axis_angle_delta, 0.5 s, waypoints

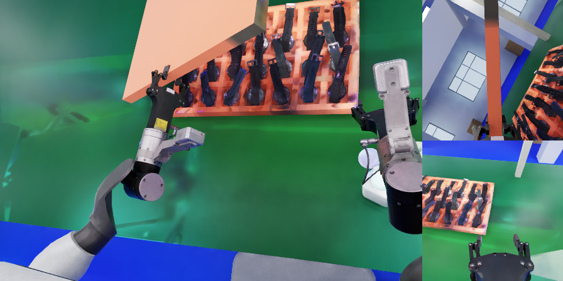R 470 -235 179, 82 10 -57, 13 -99 2, 71. L 533 196 231, 99 -13 7, -1 -50 -86, 26. Camera 147 -204 863, 31 39 -87, 14 -92 -36

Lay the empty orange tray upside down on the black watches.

left position: 0.1 -1.2 -8.4; rotation: 1.00 -0.01 0.01 23.6; gripper: 0.0
